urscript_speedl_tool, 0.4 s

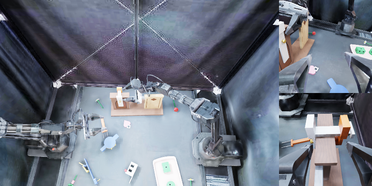R -85 1064 517, -93 38 -4, -4 -1 100, 61. L -191 1030 325, 96 15 22, 25 -18 -95, 62. Camera 1267, 1 90 44, 100 -1 0

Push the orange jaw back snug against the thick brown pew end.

speedl(in_tool([0.000, 0.000, 0.024, 0.00, 0.00, 0.00]), a=5) # right
rq_move(0) # right
speedl(in_tool([0.000, 0.000, 0.000, 0.00, 0.00, 0.00]), a=5) # left
rq_move(0) # left
